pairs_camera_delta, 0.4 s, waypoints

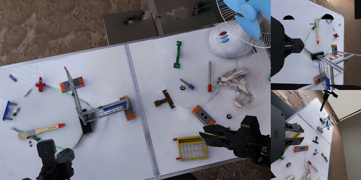R 249 153 1009, -66 -10 74, 63 -62 47, 23. L -250 231 1042, -6 -13 99, 98 -18 4, 0. Camera 1112, 0 -34 -94

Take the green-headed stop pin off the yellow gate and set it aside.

R: position x=+47 y=-12 z=+36 rotation rx=-10.5 ry=+23.4 rz=+11.1 grip=+1 | L: position x=+0 y=+0 z=+0 rotation rx=-0.1 ry=+0.1 rz=+0.0
